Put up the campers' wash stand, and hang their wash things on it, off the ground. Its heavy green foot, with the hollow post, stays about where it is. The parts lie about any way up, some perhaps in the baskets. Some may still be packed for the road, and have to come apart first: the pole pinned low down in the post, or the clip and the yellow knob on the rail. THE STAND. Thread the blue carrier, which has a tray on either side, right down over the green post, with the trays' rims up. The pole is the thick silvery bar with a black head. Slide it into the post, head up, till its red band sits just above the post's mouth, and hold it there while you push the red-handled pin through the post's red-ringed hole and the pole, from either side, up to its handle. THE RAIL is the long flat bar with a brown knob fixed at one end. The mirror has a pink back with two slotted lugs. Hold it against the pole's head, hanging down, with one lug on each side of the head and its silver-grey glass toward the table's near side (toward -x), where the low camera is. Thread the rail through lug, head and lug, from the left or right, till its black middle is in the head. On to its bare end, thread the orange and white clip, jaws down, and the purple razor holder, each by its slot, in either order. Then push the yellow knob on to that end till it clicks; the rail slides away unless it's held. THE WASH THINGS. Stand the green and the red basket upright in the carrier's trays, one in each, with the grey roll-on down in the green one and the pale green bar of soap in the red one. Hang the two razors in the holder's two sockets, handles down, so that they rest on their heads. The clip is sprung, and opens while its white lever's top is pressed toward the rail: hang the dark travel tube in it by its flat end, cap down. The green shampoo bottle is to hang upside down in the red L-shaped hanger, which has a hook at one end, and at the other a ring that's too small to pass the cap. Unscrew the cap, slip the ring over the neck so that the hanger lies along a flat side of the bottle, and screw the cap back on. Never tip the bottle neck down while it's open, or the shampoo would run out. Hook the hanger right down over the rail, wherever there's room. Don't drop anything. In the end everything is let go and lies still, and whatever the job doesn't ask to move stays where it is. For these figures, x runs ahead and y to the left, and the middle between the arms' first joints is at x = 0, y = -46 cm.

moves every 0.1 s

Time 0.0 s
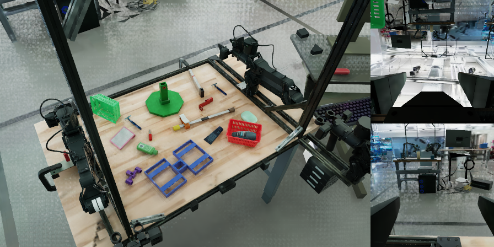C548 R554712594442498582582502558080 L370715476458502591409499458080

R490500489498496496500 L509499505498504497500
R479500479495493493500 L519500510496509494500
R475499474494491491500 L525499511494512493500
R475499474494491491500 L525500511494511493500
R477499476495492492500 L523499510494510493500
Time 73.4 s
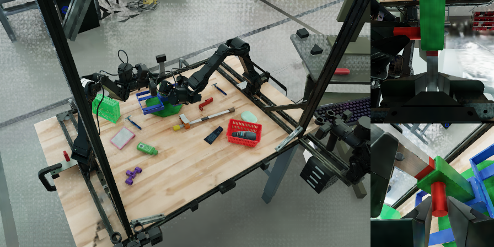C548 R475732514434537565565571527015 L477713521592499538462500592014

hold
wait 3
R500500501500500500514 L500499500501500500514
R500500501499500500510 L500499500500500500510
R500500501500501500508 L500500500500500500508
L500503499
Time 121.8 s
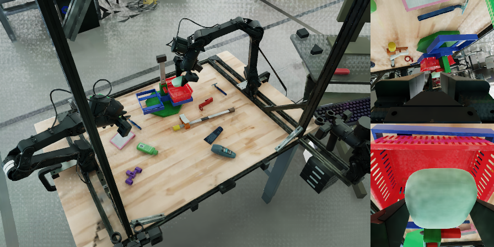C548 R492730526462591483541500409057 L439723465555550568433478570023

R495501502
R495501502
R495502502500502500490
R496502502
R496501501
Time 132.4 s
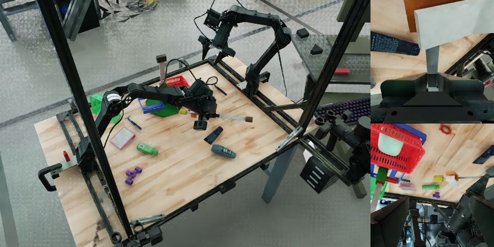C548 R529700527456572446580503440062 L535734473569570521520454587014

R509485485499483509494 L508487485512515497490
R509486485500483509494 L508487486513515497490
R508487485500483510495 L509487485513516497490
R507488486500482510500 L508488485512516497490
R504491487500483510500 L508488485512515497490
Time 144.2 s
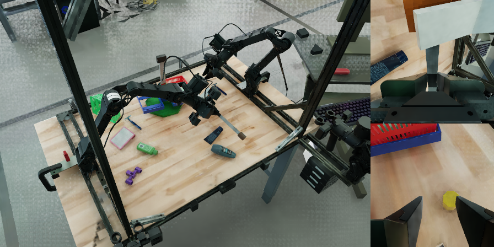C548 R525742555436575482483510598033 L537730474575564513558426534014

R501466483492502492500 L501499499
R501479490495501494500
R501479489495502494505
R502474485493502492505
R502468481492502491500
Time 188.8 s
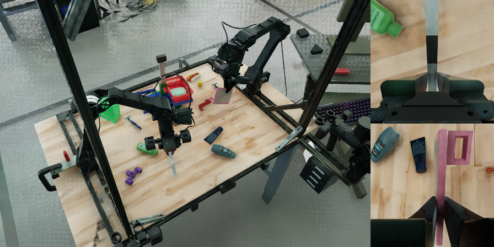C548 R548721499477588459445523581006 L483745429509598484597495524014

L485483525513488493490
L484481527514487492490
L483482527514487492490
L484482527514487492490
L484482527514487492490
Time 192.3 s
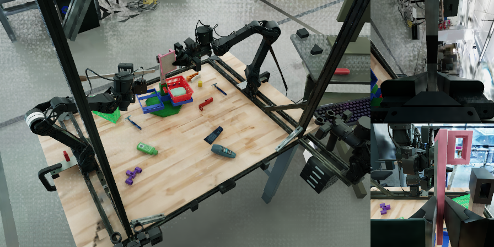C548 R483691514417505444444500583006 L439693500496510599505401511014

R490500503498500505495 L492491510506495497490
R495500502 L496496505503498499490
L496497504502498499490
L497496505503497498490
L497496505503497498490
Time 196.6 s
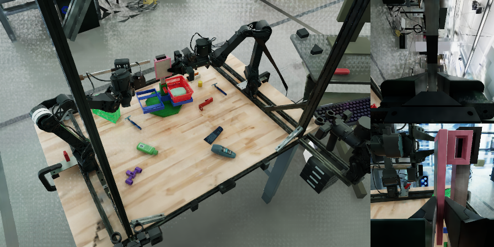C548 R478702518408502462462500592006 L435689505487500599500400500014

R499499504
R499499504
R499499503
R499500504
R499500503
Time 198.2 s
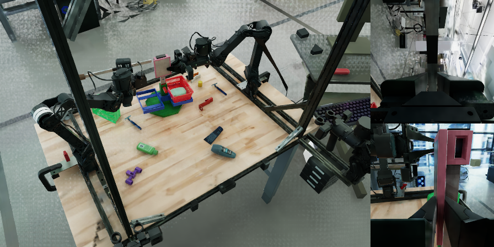C548 R477702520407502463463500593006 L436689506488500599500400500014

L510500504
L509500504
L508500503
L507500503
L507500503
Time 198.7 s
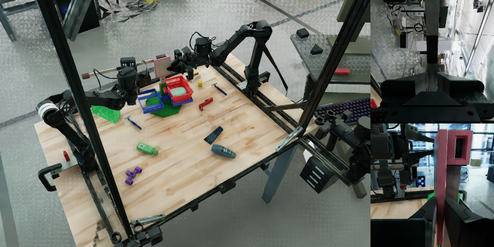C548 R477702520407502463463500593006 L441689508488501599500400501014

L507500503
L507500502
L504500501
L503500501
L504499502
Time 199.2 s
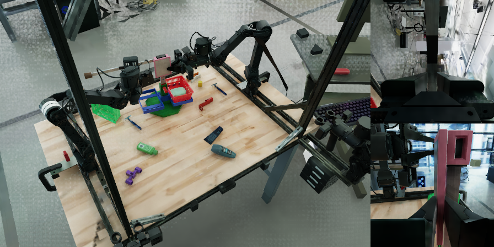C548 R477702520407502463463500593006 L443689509487501599500400501014

L504499502
L504500502
L504501502
L503500501
L502500500
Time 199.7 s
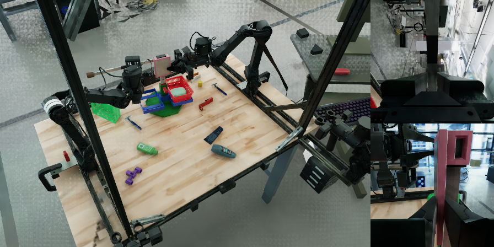C548 R477702520407502463463500593006 L445689510488501599500400501014

hold
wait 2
L506500502
L511499505
L515500506
L515500506
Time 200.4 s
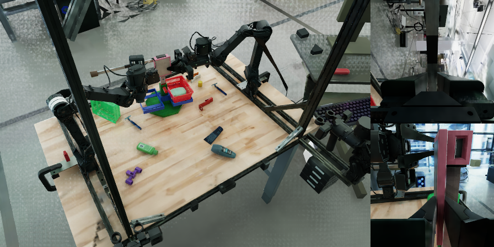C548 R477702520407502463463500593006 L449689511488501599500400501014

L512499505
L509499504
L509500504
L509500504
L511500504
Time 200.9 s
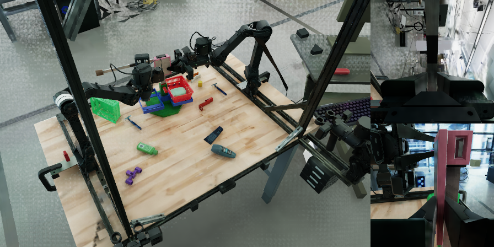C548 R477702520407502463463500593006 L454689513487501599500400501014

L510500504
L509501504
L507500503
L505500502
L505500502
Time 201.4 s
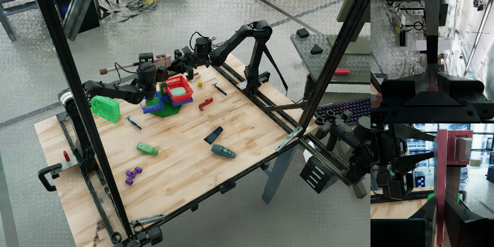C548 R477702520407502463463500593006 L458689515487501599500400501014

L505499502
L505500502
L505500502
L504500502
hold
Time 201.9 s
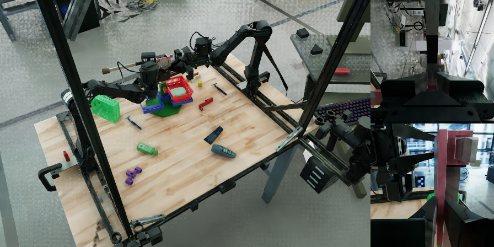C548 R477702520407502463463500593006 L460689516487501599501400501014

hold
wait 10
R500501500501500501514
R499500500500500501510
R500500500500500500507
hold
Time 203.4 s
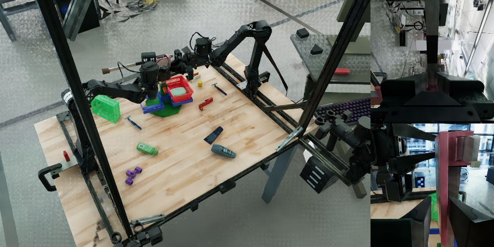C548 R477702520407501463463500593016 L460689516487501599501400501014

hold
hold
R508499504 L499499499500500499519
R516500506 L500500500500500499519
R520502508 L488501496500500500516
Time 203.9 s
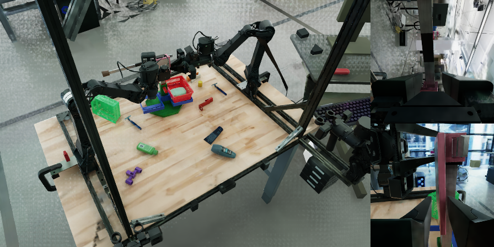C548 R481701522407501463463500593015 L460688515488501599500400501030

R520502508 L477501490
R512501505 L468502487
R504501502 L466502486
L472502489
L473503489
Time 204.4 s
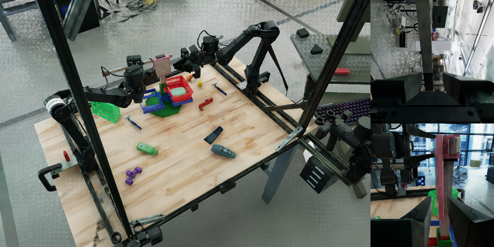C548 R485702523407501463463500593015 L446688510487501599499400500031

L469502487
L473502489
L476502490
L474501489
L479501491
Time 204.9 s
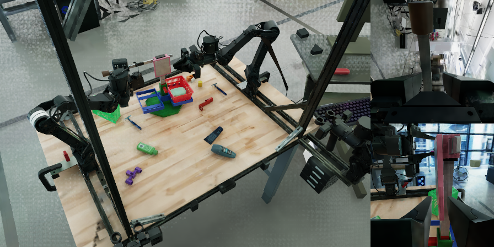C548 R485702523407501463463500593015 L432689504487501599499400501031

L487502495
L495501498
L498502499
L500501500500500501469
L499501500500500501469
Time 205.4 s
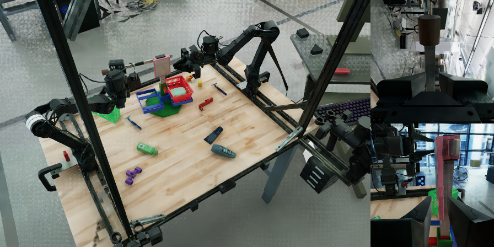C548 R485702523407502463463500593015 L430689503488501599499400500017

L499501500500500501481
L500501500499500500487
L500502500499500500487
L500501500500500500487
L507501503
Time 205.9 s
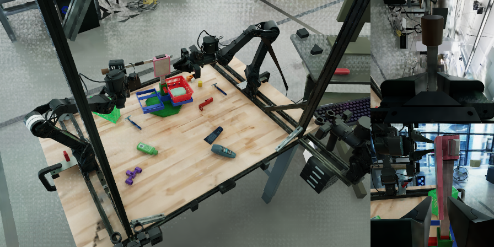C548 R485702523407502463463500593015 L430689503488501599500400501014

L513500506
L520500508
L523499510
L525499511
L524499510
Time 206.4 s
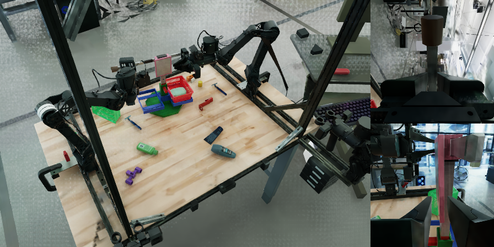C548 R485702523407502463463500593015 L441689508488501599500400501014

L515500506
L511500505
L513500505
L514499506
L511500505
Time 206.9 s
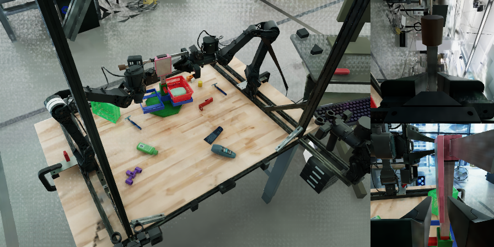C548 R485702523407502463463500593015 L447689511488501599500400501014

L505501503
L504500502
L505500502
L505500502
L504500502
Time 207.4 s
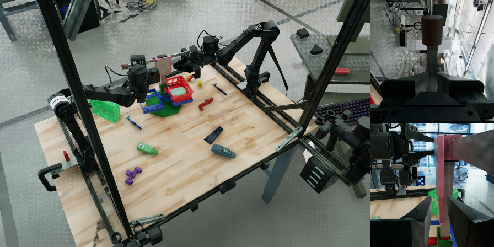C548 R485702523407501463463500593015 L450689512488501599500400501014

L505500502
L505500502
L505500502
L504501501
L503501500
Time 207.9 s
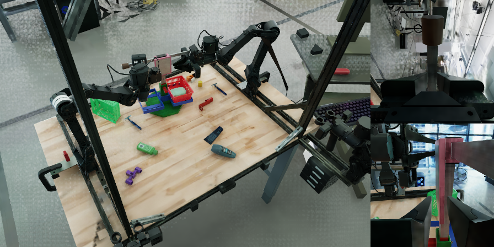C548 R485701524407501463463499593015 L450689512486501599500400501014

L503500500
L503500500
L502501500
L502501500
L502501500
L503500500
L503501500
L503500500
L502501500
L503501500
L502501500
L502500500
L503501500
L502500500
L502501500
L503501500
R506503513503503496500 L503500500
R512506526505505492500 L502500500
R516509533507507489507
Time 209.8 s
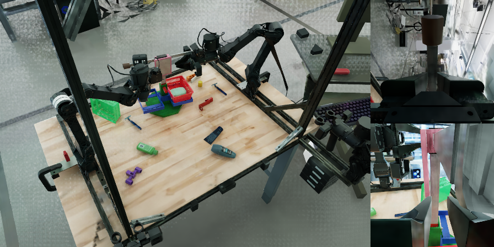C548 R488703530406510468467498594016 L452689512488501599500400501014

R517509532507507488507
R514508525506506491505
R515509525506506490505
R517512527507506487500
R513508520505504490500
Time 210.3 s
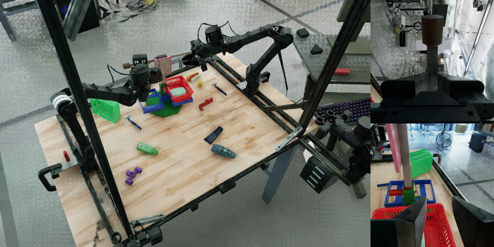C548 R497709544408532479476493597026 L452689512488501599500400501014

R512508517505504490505
R514512521506505487505
R515514525507505484507
R513514523507504483505
R511515520507503482507
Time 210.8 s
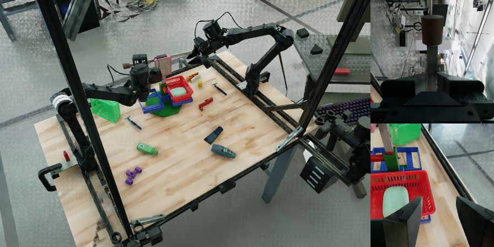C548 R504715553418556489479489597035 L452689512488501599500400501014

R510516520508502482505
R508516518508501482507
R506517518507500483505
R506518518507499482506
R505519518507499482500
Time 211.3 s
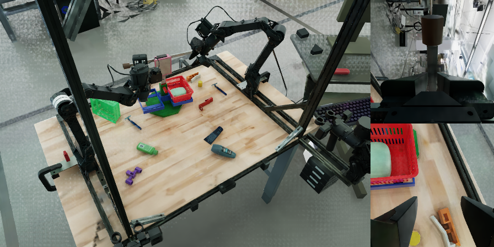C548 R508724563439579498475484595045 L452689512488501599500400501014

R505520517506498482500
R505521517506497482500
R505522517505496482500
R505524516504495482500
R507525517504495482500
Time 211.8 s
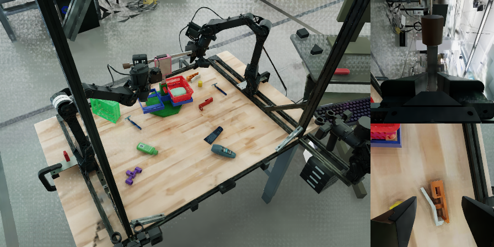C548 R511736571467594502463485592046 L452689512488501599500400501014

R509526516503494482500
R505515511502496489500
R506513509501498492500
R507514509500497491500
R508516509500497490500
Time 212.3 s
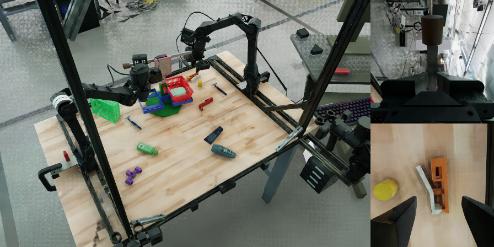C548 R514745576487599502454492588046 L452689512488501599500400501014

R505511508500497493500
R504509506500498495500
R504507504500499496500
R504506504500499496500
R504505504500499497500
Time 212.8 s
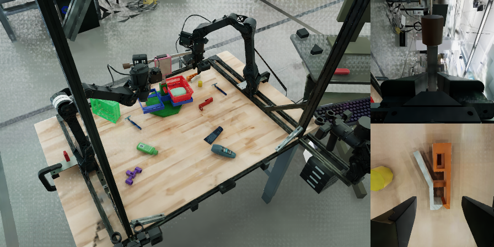C548 R517749578496600501451497587046 L452689512488501599500400501014

R503503503500499498500
R502503502500499498500
R503504503500500498500
R503504503500500498500
R501502502
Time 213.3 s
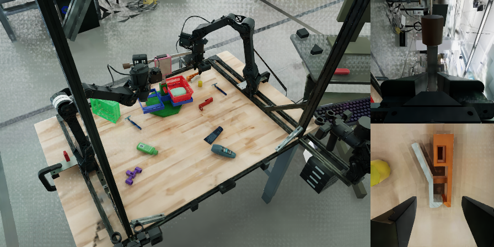C548 R518751579499600500450499587046 L452689512488501599500400501014

hold
hold
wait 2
R500509502501499500500
R500518503
R501522503
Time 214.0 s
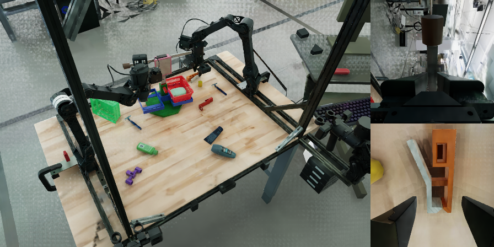C548 R518756580500600502449499586046 L452689512488501599500400501014

R500520501
R501512500501500500460
R501504500501500499460
R500500500500500500467
R500500501500500500475
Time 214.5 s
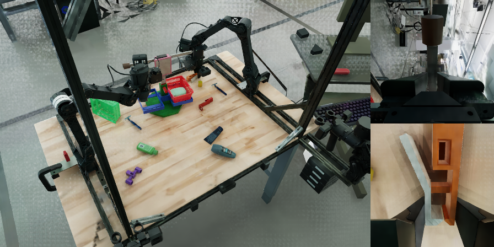C548 R518760580500600502449498586025 L452689512488501599500400501014

R501500500500500500475
R500500500500500500475
R501489500
R500477499
R500471500
R501472500
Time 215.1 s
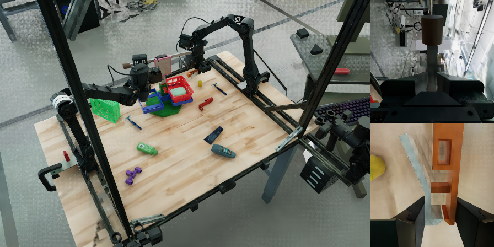C548 R519753580501600502449499586025 L452689512488501599500400501014

R500483500
R500494500
hold
hold
R500495496497500505490 L502500500
R499489491495501510490 L503500501
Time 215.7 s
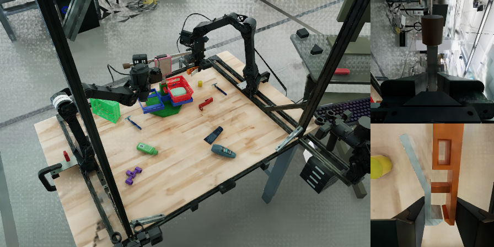C548 R519748579497600500449498586025 L452689513488501599500400501014

R498484487493501515490 L502500501
R497482484491500517490
R497480484491500518490
R497480484491501518490
R498480484491501518490
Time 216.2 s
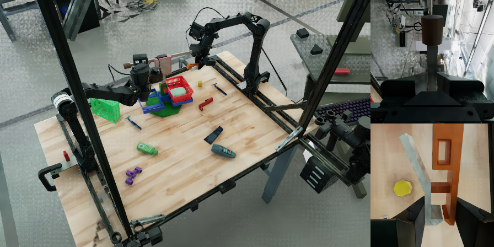C548 R517739572471595488451496587025 L452689513487501599500400501014

R498480484490501518490
R498481484490501518490
R498480484491501518490
R498480484491500518490
R498479484491500518490
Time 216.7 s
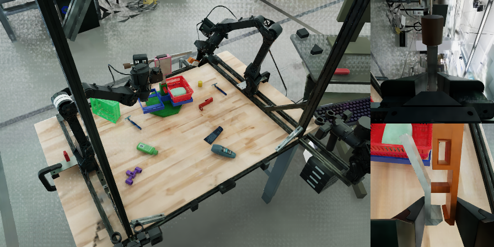C548 R516728564440576473455496589025 L452689513488501599500400501014

R498479484491501518490
R499479484491501518490
R499480484491501518490
R499480484490501518490
R498479485491501518490
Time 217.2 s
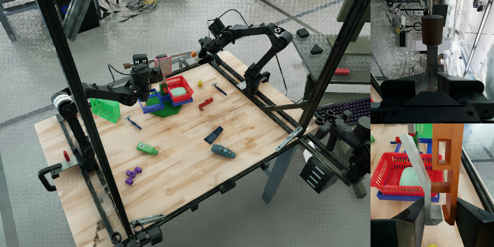C548 R514718556420548465458496591025 L452689513488501599500400501014

R499479485491500518490
R499479485491501518490
R499480485491501517490
R500487490494500511490
R500489492495500509490
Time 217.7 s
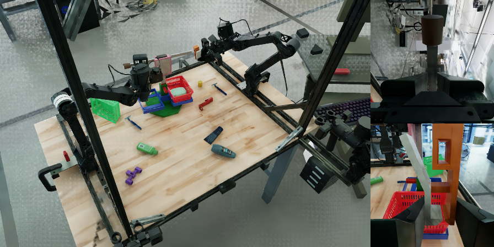C548 R513708550410521462461498592025 L452689513488501599500400501014

R500488493496500510490
R500489492495500509490
R500491494496501507490
R500496496498500504490
R500496497498500504490
